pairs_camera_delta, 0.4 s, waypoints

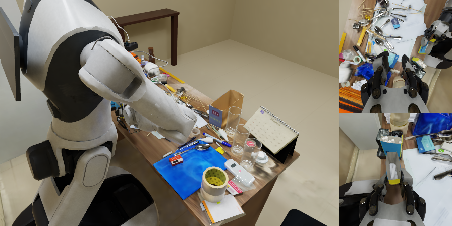R -263 -19 1214, -48 -11 87, 84 -33 43, 28. L -220 -238 1259, 56 81 19, -52 52 -67, 31. Camera 784, 0 -79 -61

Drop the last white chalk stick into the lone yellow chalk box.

R: position x=-9 y=+0 z=+10 rotation rx=+0.1 ry=+0.1 rz=+0.1 grip=-3 | L: position x=-7 y=-22 z=+19 rotation rx=+0.1 ry=-0.2 rz=-0.3 grip=+5
